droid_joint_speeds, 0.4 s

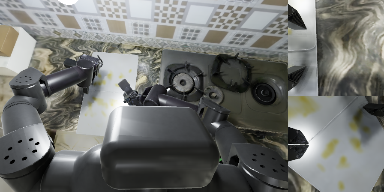R joints -39 -12 80 -86 -64 40 -36, 355 147 31, 39 40 -83, 71 -70 0, 0. L joints -57 45 -92 -75 161 -32 79, 369 393 31, -32 28 -91, 94 -5 -34, 76. Camera 86 10 959, 28 2 -96, 9 -100 0

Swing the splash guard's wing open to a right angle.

[-0.11, 0.00, -0.02, 0.05, -0.01, 0.04, 0.14, 1.00, -0.03, 0.05, -0.01, -0.09, -0.02, 0.01, 0.04, 0.27]
